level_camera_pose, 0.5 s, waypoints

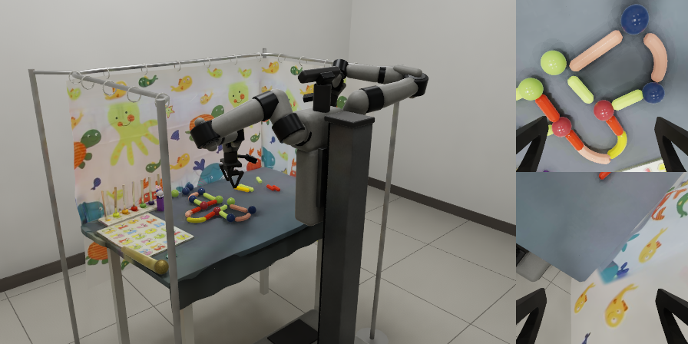R 276 461 1879, -19 96 22, 18 -18 97, 89. L -110 683 1752, 1 100 -1, 35 -1 -94, 89. Camera 821, 0 34 94, 100 0 0
R569615720481596522518482597089 L473671688501600499535499406089

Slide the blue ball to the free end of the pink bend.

L472670689500600500535500406090
